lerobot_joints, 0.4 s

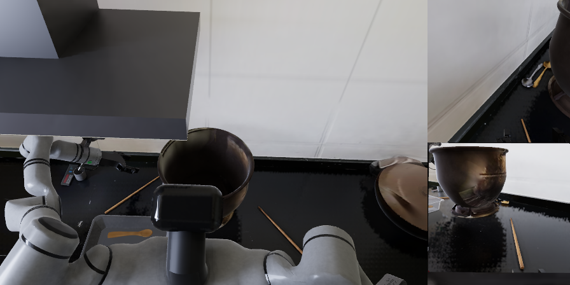R joints -22 94 -55 -35 -75 -99 49, 160 -394 49, 72 52 -45, 59 -81 0, 33. L joints -40 -92 54 43 117 87 -107, 489 256 128, 43 -58 -70, -80 -59 0, 66. Camera -202 -34 930, 71 -1 -70, 2 -100 3
{"right_j1.pos": -22.3, "right_j2.pos": 93.9, "right_j3.pos": -55.2, "right_j4.pos": -34.5, "right_j5.pos": -74.5, "right_j6.pos": -99.1, "right_j7.pos": 48.8, "right_grip.pos": 51, "left_j1.pos": -39.7, "left_j2.pos": -92.3, "left_j3.pos": 53.8, "left_j4.pos": 43.4, "left_j5.pos": 117.2, "left_j6.pos": 86.6, "left_j7.pos": -107.0, "left_grip.pos": 100}

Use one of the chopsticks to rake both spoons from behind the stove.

{"right_j1.pos": -21.4, "right_j2.pos": 94.9, "right_j3.pos": -55.7, "right_j4.pos": -35.9, "right_j5.pos": -74.8, "right_j6.pos": -97.7, "right_j7.pos": 49.7, "right_grip.pos": 41, "left_j1.pos": -39.7, "left_j2.pos": -92.3, "left_j3.pos": 53.8, "left_j4.pos": 43.4, "left_j5.pos": 117.2, "left_j6.pos": 86.6, "left_j7.pos": -107.0, "left_grip.pos": 100}
